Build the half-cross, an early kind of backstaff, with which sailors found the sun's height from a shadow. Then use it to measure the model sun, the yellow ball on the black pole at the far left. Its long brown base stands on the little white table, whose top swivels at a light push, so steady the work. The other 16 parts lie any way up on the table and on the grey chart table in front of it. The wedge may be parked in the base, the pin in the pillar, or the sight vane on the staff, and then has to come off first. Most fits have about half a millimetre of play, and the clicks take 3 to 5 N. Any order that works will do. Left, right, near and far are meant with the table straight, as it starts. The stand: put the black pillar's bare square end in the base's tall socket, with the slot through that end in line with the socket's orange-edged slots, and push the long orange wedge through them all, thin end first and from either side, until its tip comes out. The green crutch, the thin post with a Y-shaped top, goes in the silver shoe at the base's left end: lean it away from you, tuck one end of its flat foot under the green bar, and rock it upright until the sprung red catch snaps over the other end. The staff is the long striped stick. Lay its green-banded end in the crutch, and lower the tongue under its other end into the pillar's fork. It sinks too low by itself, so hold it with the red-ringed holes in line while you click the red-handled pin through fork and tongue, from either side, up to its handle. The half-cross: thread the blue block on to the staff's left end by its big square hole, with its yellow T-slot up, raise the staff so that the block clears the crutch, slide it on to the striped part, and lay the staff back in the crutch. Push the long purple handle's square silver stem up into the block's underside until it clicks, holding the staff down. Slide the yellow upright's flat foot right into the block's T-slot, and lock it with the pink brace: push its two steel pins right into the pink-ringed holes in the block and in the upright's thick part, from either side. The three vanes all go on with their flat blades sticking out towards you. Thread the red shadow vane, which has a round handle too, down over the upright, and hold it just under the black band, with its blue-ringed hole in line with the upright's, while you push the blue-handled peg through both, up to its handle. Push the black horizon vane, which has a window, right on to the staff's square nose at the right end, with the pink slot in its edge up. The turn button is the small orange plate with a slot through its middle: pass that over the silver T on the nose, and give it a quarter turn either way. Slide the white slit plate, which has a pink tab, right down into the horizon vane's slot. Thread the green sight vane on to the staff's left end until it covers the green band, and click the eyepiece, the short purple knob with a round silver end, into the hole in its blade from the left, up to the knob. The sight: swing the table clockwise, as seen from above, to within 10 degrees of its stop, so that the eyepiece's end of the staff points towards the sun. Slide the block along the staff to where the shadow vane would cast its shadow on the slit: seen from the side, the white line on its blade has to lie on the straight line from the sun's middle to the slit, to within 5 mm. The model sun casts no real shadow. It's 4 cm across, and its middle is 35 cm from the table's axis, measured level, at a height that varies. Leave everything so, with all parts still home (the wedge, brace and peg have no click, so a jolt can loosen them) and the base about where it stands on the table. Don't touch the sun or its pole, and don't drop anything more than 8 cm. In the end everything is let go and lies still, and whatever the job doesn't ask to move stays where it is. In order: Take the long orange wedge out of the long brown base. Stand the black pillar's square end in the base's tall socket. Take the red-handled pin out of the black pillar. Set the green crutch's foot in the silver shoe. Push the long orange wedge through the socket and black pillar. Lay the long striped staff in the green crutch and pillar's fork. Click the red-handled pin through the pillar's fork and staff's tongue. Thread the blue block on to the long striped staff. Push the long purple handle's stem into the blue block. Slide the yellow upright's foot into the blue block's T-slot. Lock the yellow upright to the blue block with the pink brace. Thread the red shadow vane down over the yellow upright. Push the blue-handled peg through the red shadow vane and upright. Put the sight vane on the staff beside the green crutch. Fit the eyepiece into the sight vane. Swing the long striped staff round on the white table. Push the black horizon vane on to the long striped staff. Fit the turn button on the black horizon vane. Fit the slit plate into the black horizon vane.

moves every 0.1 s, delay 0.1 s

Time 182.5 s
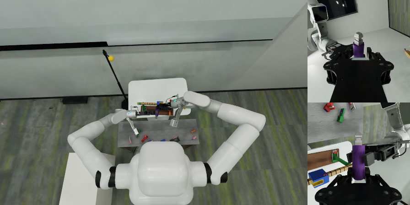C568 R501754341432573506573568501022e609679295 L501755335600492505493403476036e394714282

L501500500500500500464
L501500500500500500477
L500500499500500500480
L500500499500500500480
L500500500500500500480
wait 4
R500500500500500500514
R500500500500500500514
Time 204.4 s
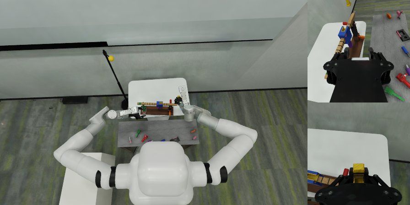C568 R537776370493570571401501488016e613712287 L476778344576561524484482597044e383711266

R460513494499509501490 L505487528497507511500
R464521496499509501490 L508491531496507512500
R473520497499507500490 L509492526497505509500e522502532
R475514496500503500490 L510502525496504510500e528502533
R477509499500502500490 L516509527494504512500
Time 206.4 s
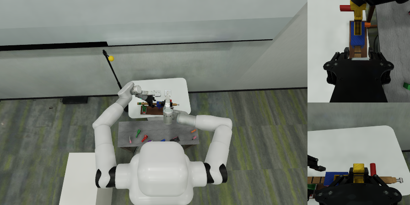C568 R518784368503571571400501504016e593719301 L496797368551586498504500600044e425715302

L503506500
L502505499
Re499494503 L501503499
Re499494503
R500498501
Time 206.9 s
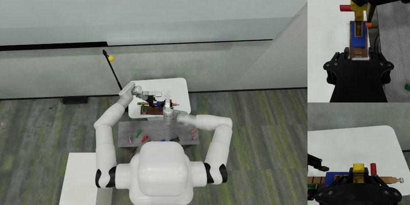C568 R518784368503571570400501504016e593718301 L497798368551586498504500600044e427716302

hold
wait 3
L503507500
L506512500500500501500
L507513499
L505508500
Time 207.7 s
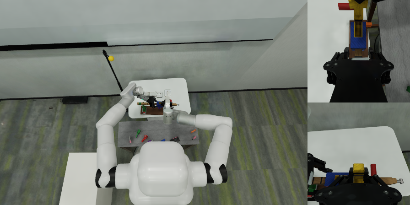C568 R518784368503571571400500504016e593717302 L499802368550587498504500600044e429717302

L503507500
L503506500
L503507499
L502505500
L502506500
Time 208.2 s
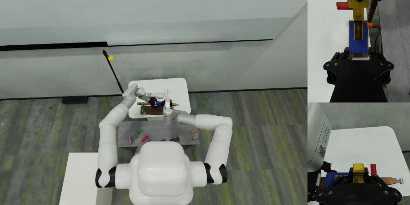C568 R518784368503571571400500504016e593717302 L500805368550587498504500600044e433718302

L503506500
L503505499
L501502500500500500460
L500500500500500500460
L499500500500500500469
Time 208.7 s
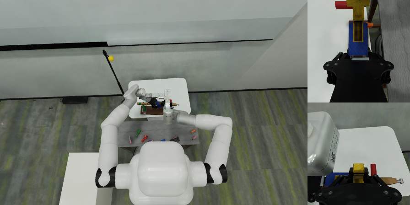C568 R518784368503571571400500504016e592717302 L501807368550587498504500600030e434719302

L500500500500500500471
L500500500500500500471
L499500500500500500471
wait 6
R498499500501500500504
R495499500502501499500
R493500499
R492501499
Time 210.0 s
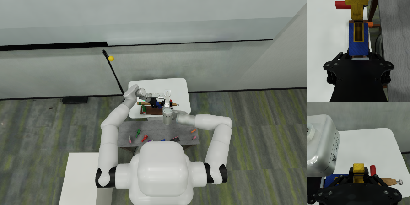C568 R517783368504569572400501504016e591717302 L501807368550587498504500600030e434719302

R495501500e495493506
R496501500e495491507
R495498502
R495499501
R494501500
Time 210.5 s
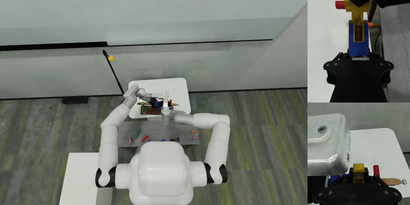C568 R515784368504569572400501505016e589715305 L501807368550587498504500600030e434719302

R494501500
R492500500e492491507
R490500500e491489508
R489498501
R487499500
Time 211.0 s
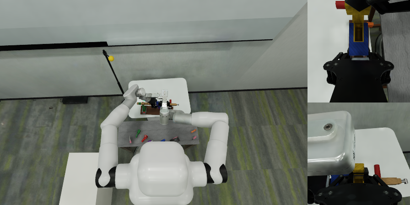C568 R514784369506569572400502506016e586713306 L501807368550587499504499600030e434719302

R486499499 L502500499
R485499499 L503500499
R500500500500500500500 L503500498
R500500500 L503500498
L503500499
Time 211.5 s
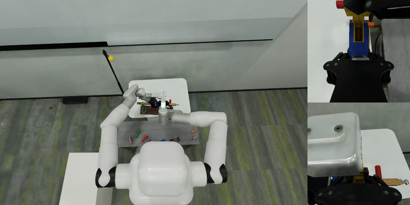C568 R513784369507569572400503507016e585713307 L501807368550587499504499600030e434719302

R497500500 L502500499
R497500500 L502500499
R500500499501498503500 L502500499
R502500497502496505500 L502500499
R501501498502497504500 L502500498
R500501500 L502500499
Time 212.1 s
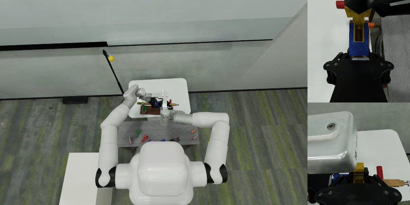C568 R513784369501568573400499503016e587712306 L501807368550587499504499600030e434719302

R498501501498500500500e496491505
R497501501e495489506
R497500499
R497500496502499500500
R497499495503499500500
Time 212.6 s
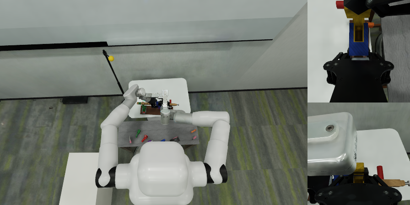C568 R513784369502568573400499503016e587710307 L501807368550587499504500600030e434719302

R497499496503500500500
R496498500500500501500e495490505
R496497502498499501500e495486506
R497497504498499500500
R497499505498500500500
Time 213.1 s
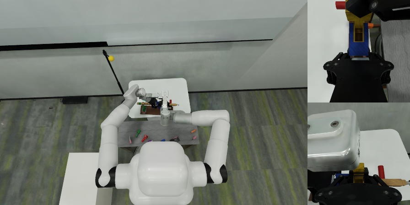C568 R513784368501568573400498503016e586708308 L501807368550586498504500600030e434719302

R497500502
R498500499502500500500
R496500499e493493504
R494500500e491491505
R493499501
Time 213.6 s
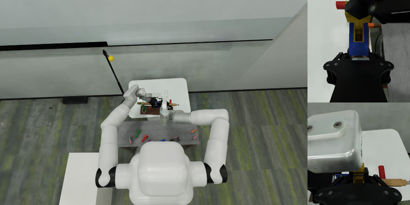C568 R512784369502568573400499504016e584706309 L501807368550587499504499600030e434719302

R493500500
R495500500
R495500500e492492504
R495500500e491490505
R493499501
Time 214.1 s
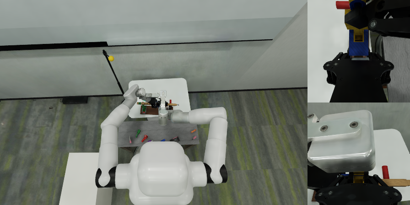C568 R509784369502568573400499504016e581704311 L501807368550587499504500600030e434719302

R492500501
R493500500
R494500500
R493500500e490491504
R493500500e491491504
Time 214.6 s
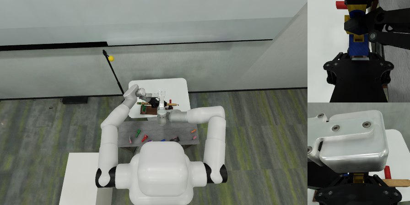C568 R508784369503568573400499505016e578703312 L501807368550587499504499600030e434719302

R494499500
R494499499
R495500499
R495500499
R495500499
R495500499
R495500499
R493500499
R492500499
R491500499
R491500499e492492503 L502500499
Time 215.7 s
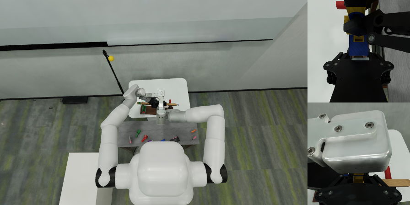C568 R507784369503568574400500505016e576700313 L501807368550587499504499600030e434719302

R491500499e493492503 L502500498
R500500500500500500500 L502500498
R500500500 L503500499
L503500499
L502500499
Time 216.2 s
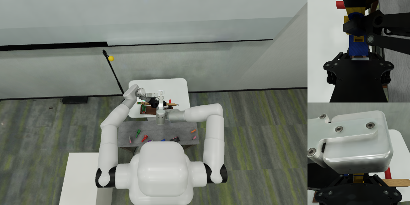C568 R507784369504568573400500506016e576699313 L501807368550587499504499600030e434719302

L502500499
L502500499
R501499499499498503500 L502500499
R504498498498497506500 L502500499
R503499497499498505500 L502500499
R499499497
R497498499499500501500
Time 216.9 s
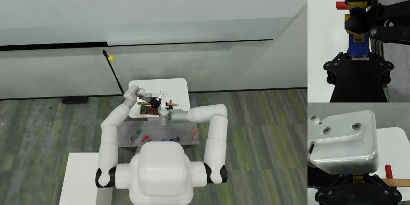C568 R508784369498569572400494503016e579698312 L501807368550587498504500600030e435719302

R497496500497500500500
R496496501499500500500
R495496502502499501500
R495498503504499501500
R495499503504499501500e493497502
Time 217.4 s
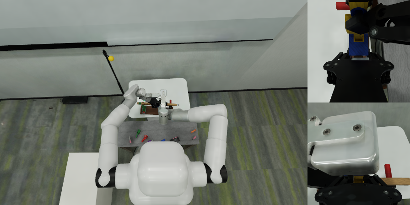C568 R508784369499569572400495503016e579698312 L501807368550586499504499600030e435719302

R495500502501500501500e493496502
R495500502499499500500
R495500501498499501500
R495500500498499501500
R495499499
